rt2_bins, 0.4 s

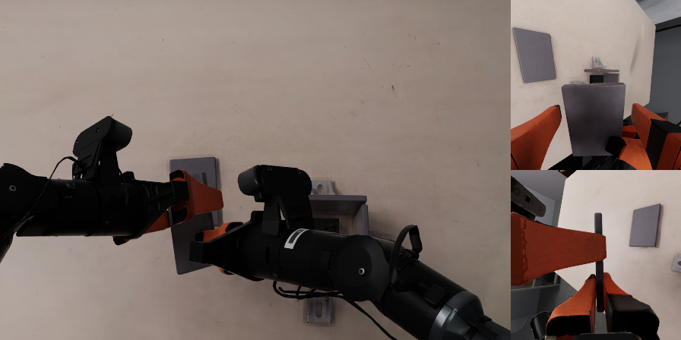R 251 55 193, 28 72 -63, 20 -69 -69, 9. L 293 87 185, 21 -70 -69, 1 -70 72, 91. Camera 60 5 899, 37 0 -93, -1 -100 0

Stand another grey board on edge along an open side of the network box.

0 128 128 128 128 127 129 255 125 138 142 128 128 128 20
